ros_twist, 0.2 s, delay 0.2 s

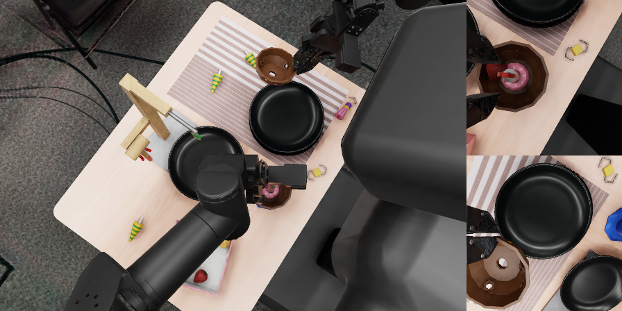R 266 -280 162, 21 36 -91, 82 44 36, 5. L 174 20 127, -21 -12 -97, -51 86 0, 40. Camera 162 154 1058, 12 -17 -98, -83 -56 0

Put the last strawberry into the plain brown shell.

right_twist: {linear: {x: 0.000, y: 0.000, z: 0.000}, angular: {x: 0.00, y: 0.00, z: 0.00}}
right_gripper: {position: 0.000}
left_twist: {linear: {x: -0.013, y: 0.226, z: -0.069}, angular: {x: -0.01, y: 0.05, z: 1.04}}
left_gripper: {position: 0.042}
